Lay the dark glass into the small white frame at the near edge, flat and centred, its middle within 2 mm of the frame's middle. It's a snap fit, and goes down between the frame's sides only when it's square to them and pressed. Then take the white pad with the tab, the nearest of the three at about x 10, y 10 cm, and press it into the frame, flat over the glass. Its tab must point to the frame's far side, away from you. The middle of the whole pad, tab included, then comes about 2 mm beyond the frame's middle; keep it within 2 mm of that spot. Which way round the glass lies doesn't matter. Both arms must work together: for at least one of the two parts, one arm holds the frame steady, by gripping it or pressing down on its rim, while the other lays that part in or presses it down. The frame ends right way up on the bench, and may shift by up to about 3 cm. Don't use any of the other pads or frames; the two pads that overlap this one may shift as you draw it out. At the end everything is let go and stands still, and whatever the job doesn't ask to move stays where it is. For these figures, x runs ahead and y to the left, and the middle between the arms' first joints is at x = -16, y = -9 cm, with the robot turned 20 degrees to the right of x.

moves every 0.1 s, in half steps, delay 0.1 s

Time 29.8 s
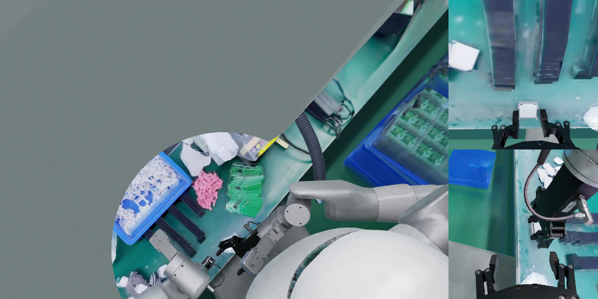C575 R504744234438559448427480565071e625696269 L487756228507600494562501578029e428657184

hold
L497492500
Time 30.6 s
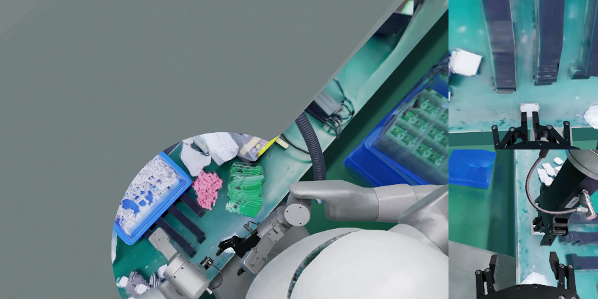C575 R504744234438559448427480565071e625696269 L485755228504600496567500575003e428656183

hold
hold
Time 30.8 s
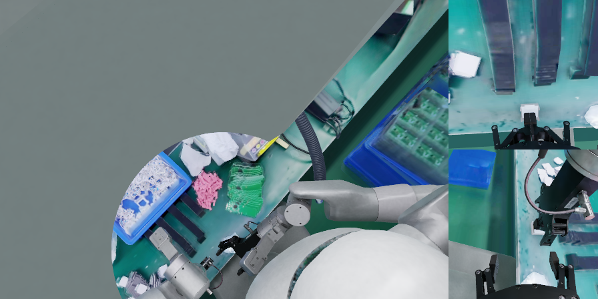C575 R504744234438559448427480565071e625696269 L485755228504600496567500574000e428656183

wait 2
L502506501
L500512500
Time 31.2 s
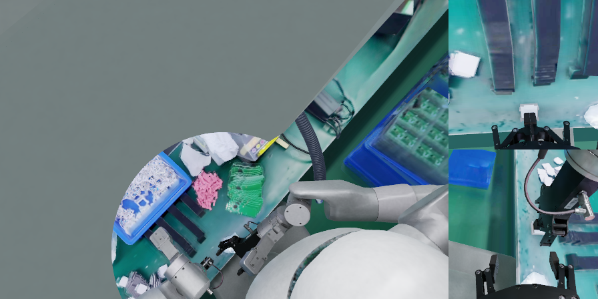C575 R504744234438559448427480565071e625696269 L485756228504600496567500574000e428656183

L500508500
L500506500
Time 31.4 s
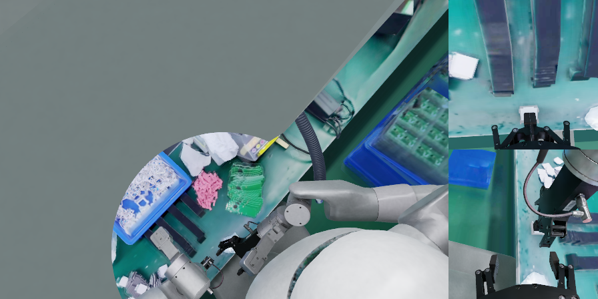C575 R504744234438559448427480565071e625696269 L485757229504600496567500574000e428657184

L500508500
L500506500
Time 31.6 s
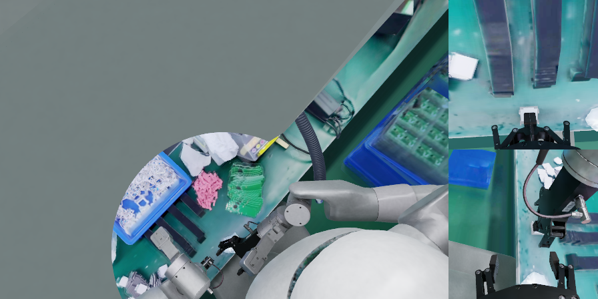C575 R504744234438559448427480565071e625696269 L485757229504600496567500574000e428657184

hold
hold
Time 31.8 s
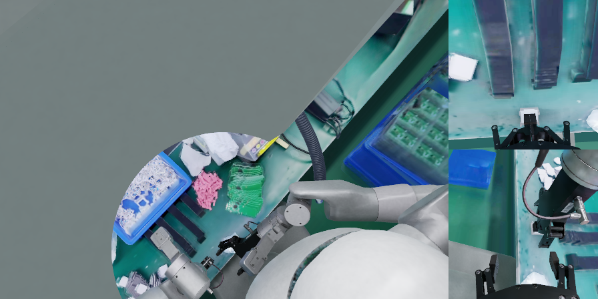C575 R504744234438559448427480565071e625696269 L485758229504600496567500574000e428657184

hold
L500488500500500500514
L499474502500500500506
L496472505500500500516
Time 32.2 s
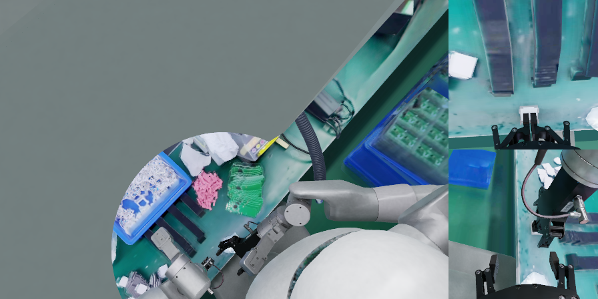C575 R504744234438559448427480565071e625696269 L485756228504600496568500574005e428657184

L494478508500500500512
L494480508500500500525
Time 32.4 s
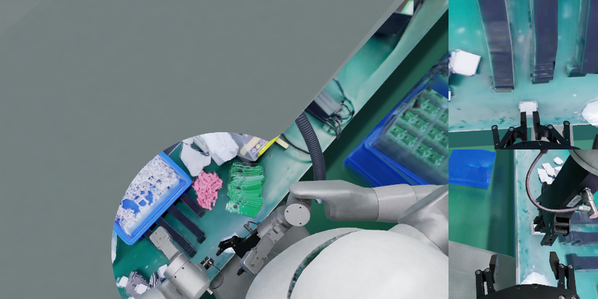C575 R504744234438559448427480565071e625696269 L485754229504600496567500574012e428656183

L494480508502500501518
L495480506502500501526
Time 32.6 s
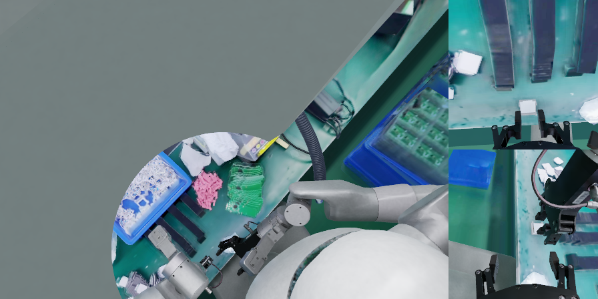C575 R504744234438559448427480565071e625696269 L485752229504600496567500574027e428655183

L495480506500500500518
L496488505500500500511
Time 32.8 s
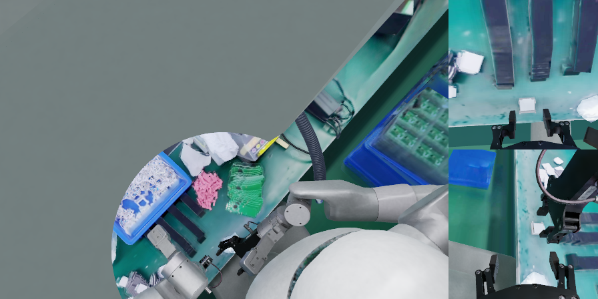C575 R504744234438559448427480565071e625696269 L485750230504600496567500574043e428654182

L496496505
hold
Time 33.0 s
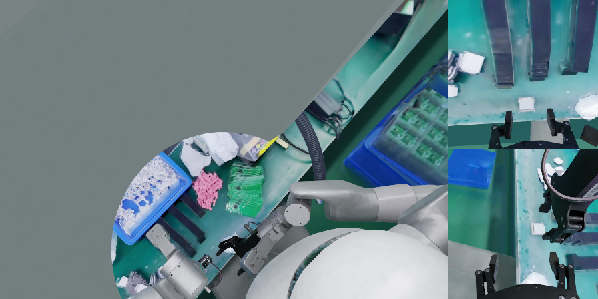C575 R504744234438559448427480565071e625696269 L484749230504600496567500574049e428654182

hold
hold
